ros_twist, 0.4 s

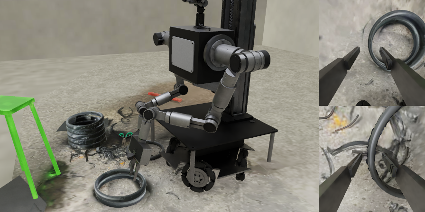R 301 -314 31, 10 -10 -99, -69 -72 0, 43. L 467 85 168, 29 1 -96, 1 -100 -1, 43. Base. Camera 853 1259 967, -38 -86 -34, -91 41 0

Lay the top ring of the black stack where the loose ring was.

right_twist: {linear: {x: -0.012, y: 0.006, z: 0.145}, angular: {x: -0.01, y: 0.00, z: 0.00}}
right_gripper: {position: 0.044}
left_twist: {linear: {x: 0.000, y: 0.000, z: 0.000}, angular: {x: 0.00, y: 0.00, z: 0.00}}
left_gripper: {position: 0.044}
cmd_vel: {linear: {x: 0.000, y: 0.000}, angular: {z: 0.000}}
